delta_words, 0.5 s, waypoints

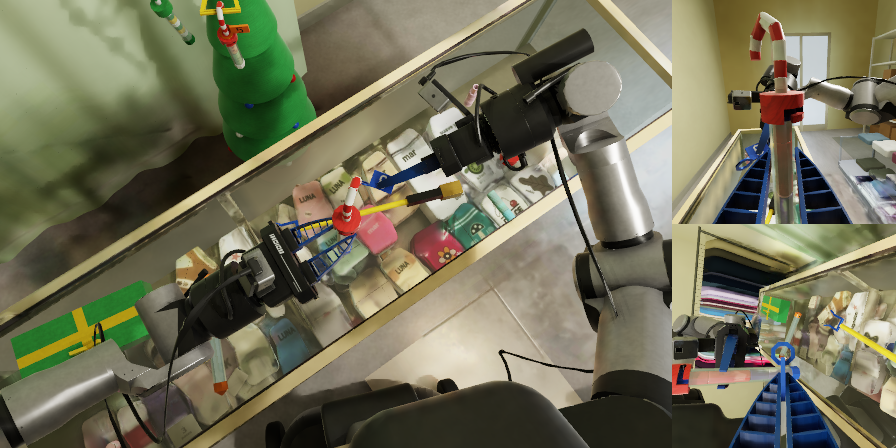R 78 683 241, -87 40 -29, 28 88 39, 4. L 10 645 159, 86 -18 48, 49 0 -87, 22. Camera 910, 0 97 25, 100 0 0

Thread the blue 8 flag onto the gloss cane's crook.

R up 21 near 7 tipnear 20 tipleft 8 close 4 L right 0 tipaway 0 close 22
